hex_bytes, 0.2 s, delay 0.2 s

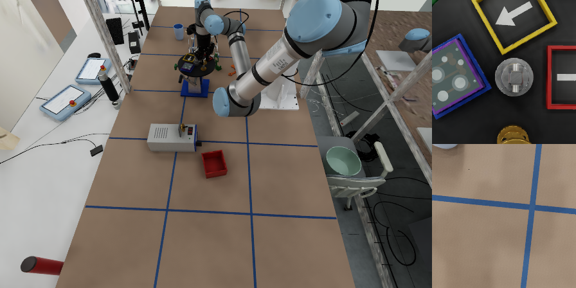R -74 851 1883, 4 100 -2, -7 3 100, 87. L -56 789 1094, 0 100 0, 75 0 66, 40. Camera 1048, 1 83 55, 100 -1 0

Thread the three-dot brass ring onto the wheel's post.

80080080080080080001B8017FF84F800800800EF6
